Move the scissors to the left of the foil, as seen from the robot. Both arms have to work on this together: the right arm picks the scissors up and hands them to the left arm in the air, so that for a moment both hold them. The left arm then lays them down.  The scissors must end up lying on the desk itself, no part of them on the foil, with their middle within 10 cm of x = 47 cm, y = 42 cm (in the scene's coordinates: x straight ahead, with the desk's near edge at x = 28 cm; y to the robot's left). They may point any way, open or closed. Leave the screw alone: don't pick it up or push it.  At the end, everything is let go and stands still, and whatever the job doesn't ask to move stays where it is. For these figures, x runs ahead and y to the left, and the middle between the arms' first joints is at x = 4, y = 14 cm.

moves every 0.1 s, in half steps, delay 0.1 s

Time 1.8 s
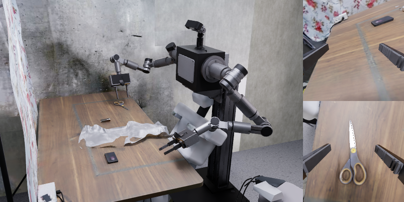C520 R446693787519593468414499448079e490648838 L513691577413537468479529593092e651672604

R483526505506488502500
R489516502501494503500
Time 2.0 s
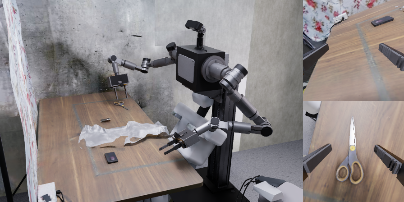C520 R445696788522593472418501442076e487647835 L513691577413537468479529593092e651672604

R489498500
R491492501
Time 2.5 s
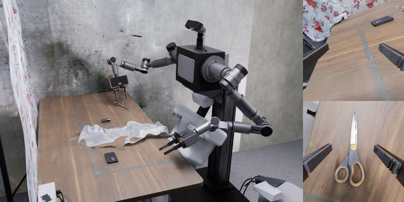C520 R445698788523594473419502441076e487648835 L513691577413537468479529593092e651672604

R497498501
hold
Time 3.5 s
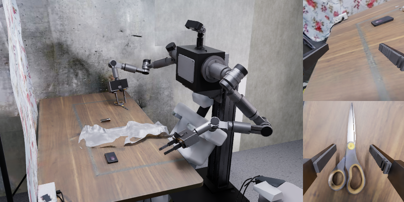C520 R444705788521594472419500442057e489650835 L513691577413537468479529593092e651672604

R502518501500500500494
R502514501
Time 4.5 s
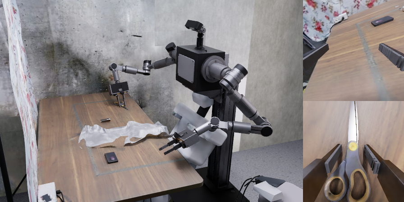C520 R445711788521594472419501442035e491652835 L513691577413537468479529593092e651672604

R500500500500500500471
R500500500500500500480
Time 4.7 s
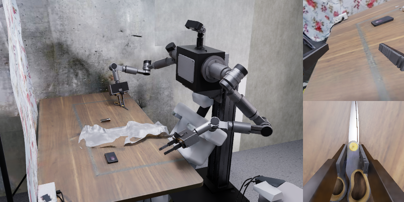C520 R445711788521594472419501442022e491652835 L513691577413537468479529593092e651672604

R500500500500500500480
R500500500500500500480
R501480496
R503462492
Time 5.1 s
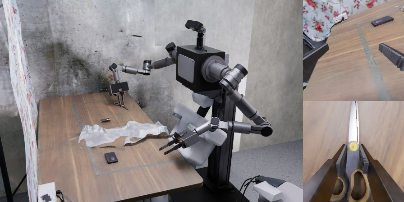C520 R445710788521594472419501441022e491652835 L513691577413537468479529593092e651672604

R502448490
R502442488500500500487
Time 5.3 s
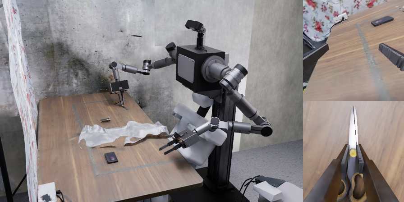C520 R445705787521594472419501441007e490651835 L513691577413537468479529593092e651672604

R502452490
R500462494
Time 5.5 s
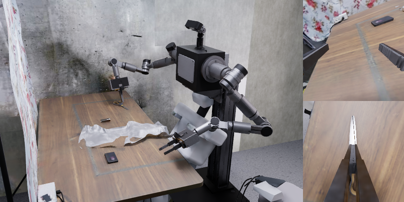C520 R445700786521594472419501441000e488650834 L513691577413537468479529593092e651672604

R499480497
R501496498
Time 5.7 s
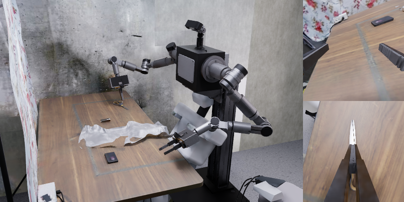C520 R445696786521594472419501441000e487649834 L513691577413537468479529593092e651672604

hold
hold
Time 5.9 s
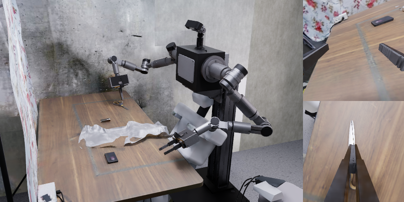C520 R445696786521594472419500441000e487648834 L513691577413537468479529593092e651672604

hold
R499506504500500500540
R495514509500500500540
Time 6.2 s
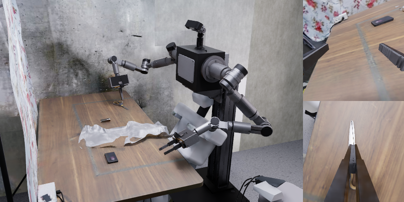C520 R445696786521594472419501441004e487648834 L513691577413537468479529593092e651672604

R493524512500500500539
R492530516500500500526
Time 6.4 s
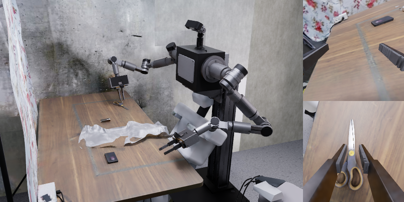C520 R445697786521594472419500441028e487649834 L513691577413537468479529593092e651672604

R494536517500498500513
R495540513
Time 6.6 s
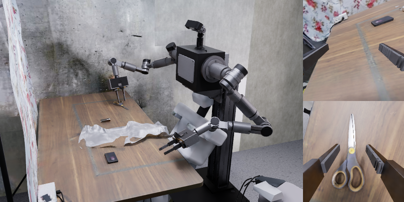C520 R444701788521594472419500441047e488649835 L513691577413537468479529593092e651672604

R497534508
R499528502
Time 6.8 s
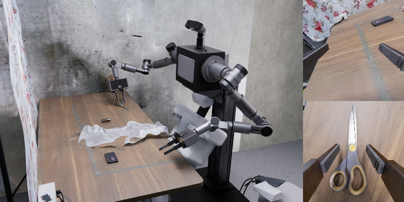C520 R443705789521594472419500441048e489650835 L513691577413537468479529593092e651672604

R500522500e504514489
R500516500e502512488
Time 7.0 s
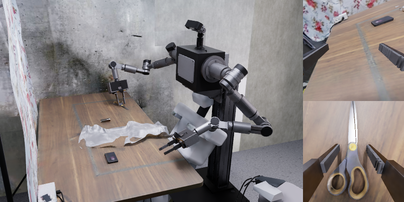C520 R443708790521594472419500441048e490651835 L513691577413537468479529593092e651672604

R503512499
R500508500
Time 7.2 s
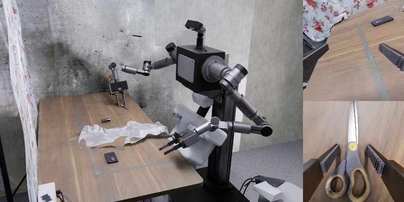C520 R443709790521594472419500441048e490653834 L513691577413537468479529593092e651672604

R500504500
hold
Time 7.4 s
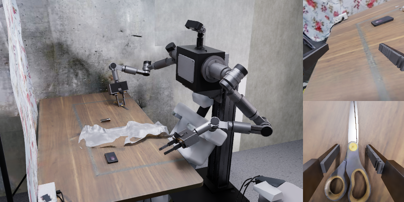C520 R443710790521594472419500441048e490653834 L513691577413537468479529593092e651672604

hold
hold
R500502500500500500490
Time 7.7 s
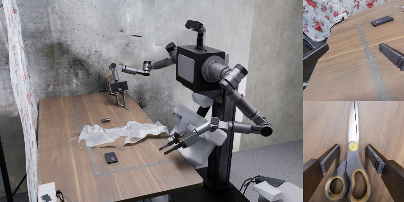C520 R443710790521594472419501441048e490653834 L513691577413537468479529593092e651672604

R500504500500500500490
R500502500500500500460
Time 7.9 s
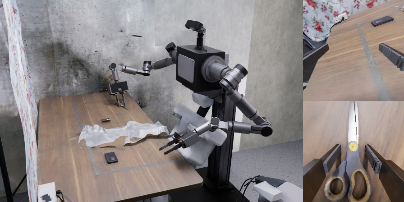C520 R443710790521594472419500441042e490653834 L513691577413537468479529593092e651672604

R500500500500500500461
R500500500500500500472
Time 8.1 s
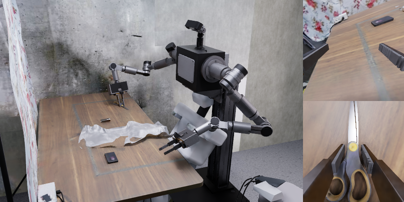C520 R443710790521594472419500441025e490653834 L513691577413537468479529593092e651672604

R500500500500500500480
R500500500500500500480
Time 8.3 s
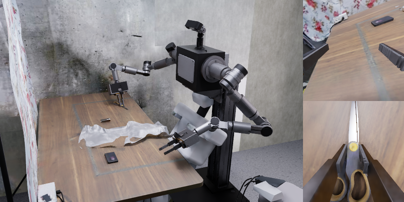C520 R443710790521594472419500441021e490653834 L513691577413537468479529593092e651672604

R500500500500500500480
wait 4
R500496500
R500490500
R500478500
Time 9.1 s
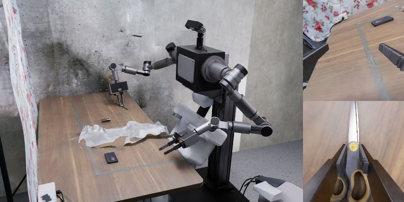C520 R443710790521594472419501441021e490653834 L513691577413537468479529593092e651672604

R500468500
R499456502
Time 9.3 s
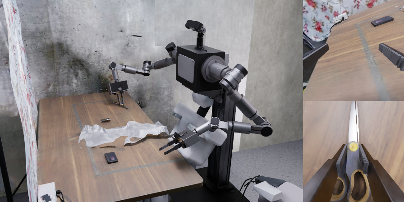C520 R444708790521594472420501441021e490652834 L513691577413537468479529593092e651672604

R500448500
R498452499
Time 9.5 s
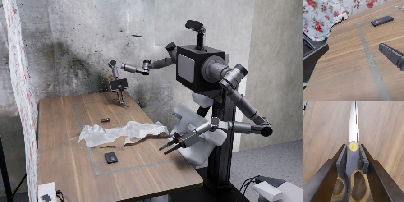C520 R444703790521594472420501441021e489651834 L513691577413537468479529593092e651672604

R498458499
R500478500
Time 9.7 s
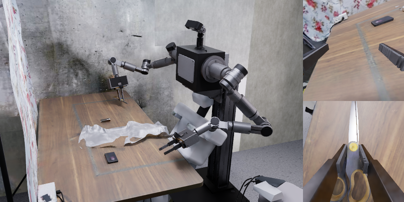C520 R443698790521594472420501441021e487649834 L513691577413537468479529593092e651672604

R500496500e497504490
Re497506490
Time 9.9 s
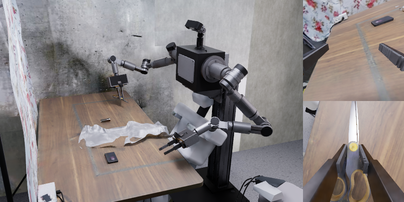C520 R443696790521594472419500441021e487649833 L513691577413537468479529593092e651672604

hold
hold
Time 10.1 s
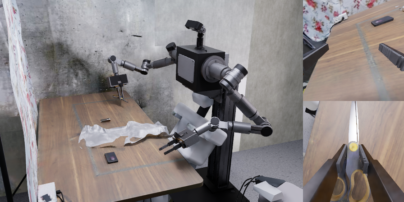C520 R443696790521594472419500441021e487649833 L513691577413537468479529593092e651672604

hold
R505498481500502500490 L492498523501508496500
R510496461 L484496543500516494500
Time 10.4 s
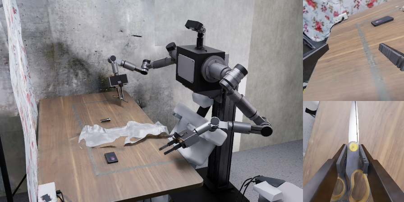C520 R443696789521594472419500441021e487649832 L513691578413538469480529593092e651672603

R519494437501504498490 L472492571502526490493
R524492417501506498490 L464490593503534486493
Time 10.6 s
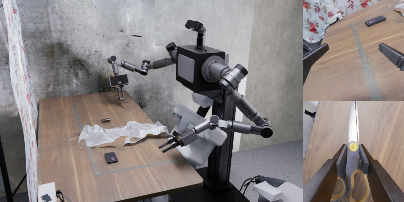C520 R445695784521594472418501442021e486651830 L511690584412541476488530595091e648672597

R528492400500506500490 L457488606501538485492
R531490390500506500490 L455486613502542484494
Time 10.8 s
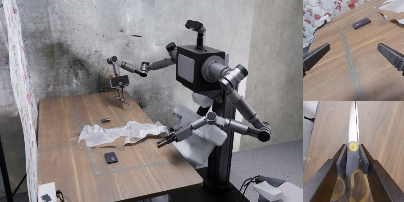C520 R447694774520594472417501445021e485653825 L507689595412546489503529596086e641673588

R531490390500506500490 L454484615502542484493e363498408
R532490388499506502490e492528416 L453480613501542485494
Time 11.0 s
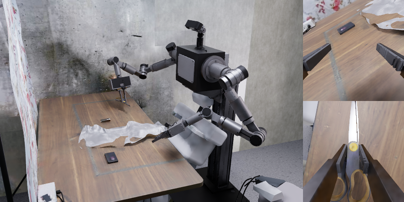C520 R451693762520594472415502447021e484655818 L502688608415552503520527594083e628674578

R532490388499508502490e494526411 L454480615501542485493
R532490388498508499490 L454482615502542484494
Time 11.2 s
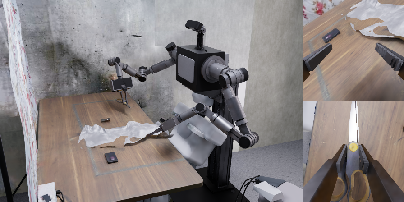C520 R454692750518594471414501450021e483658810 L497687621420557517537524590079e612673571

R532490388498506499490 L454480615504542484493
R533488386500506500490 L452476615503542486495e357474514
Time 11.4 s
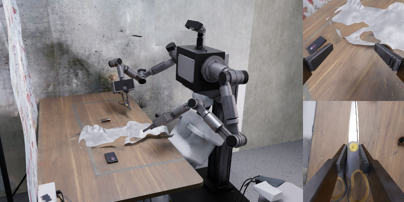C520 R458691739518594470412502453021e482660801 L493686634428562530552520583075e595670568

R532488388500506500490 L452480615503542486493e364474536
R532488388500506500490 L455480618504542484494
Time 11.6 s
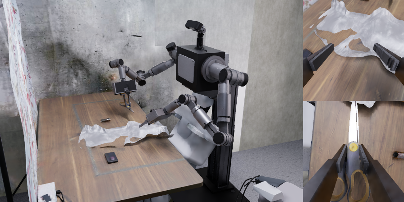C520 R461690727517594470411502455021e482660792 L488685646438566542566516573072e580667570

R531490396500506500490 L458478615504540484493
R529490402500506500490e516498414 L459478608503540486494e390464569
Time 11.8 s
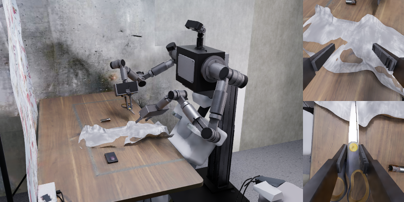C520 R465689715516594470410502457021e482659782 L483683658449569551578511562068e566663574

R524492417500506500490e520498422 L464482593502534488493e412474579
R521492429498504499490 L474486584505526487495
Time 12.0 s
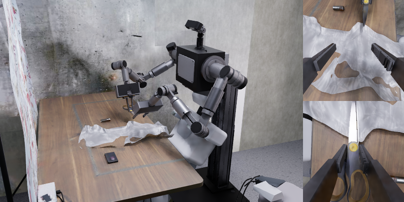C520 R468688705515594470409502459021e483659774 L479682669461571558586506550064e555659581

R515494448498504499490 L480486561503520492493
R512496462 L485492541502516494494
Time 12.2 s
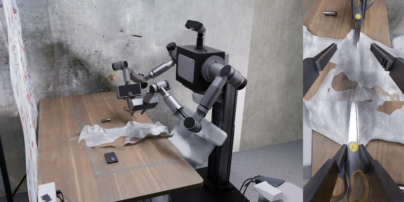C520 R469687699515594469408502461021e485658769 L477681677469572562591502542061e548656587

R508498479 L493492525501508496500e484498532
R502498494 L499496508e498508518
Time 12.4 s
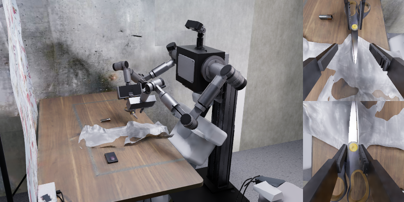C520 R471687695515594469408502461021e485658766 L475680681474572564593501538058e545653591

hold
hold
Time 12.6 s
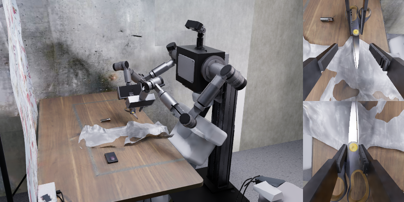C520 R471687695515594469408502461021e485657765 L474679681473572564593501538057e544654593

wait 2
L497512509500500500493
L495524519500500500493
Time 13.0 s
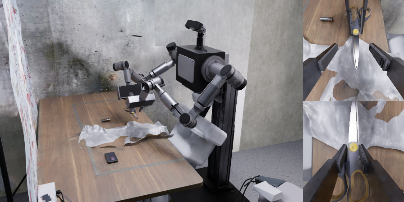C520 R471687695515594469408502461021e485657765 L474679681474572564593500538056e544654593

L495534526500500500491
L495540532498500499493e506526543
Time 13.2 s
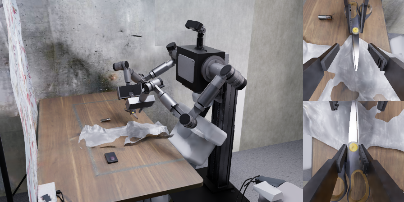C520 R471687695515594469408502461021e485657765 L474683683474573564593500538051e544655595

L495532526498502499490e506524543
L498522523501502498492
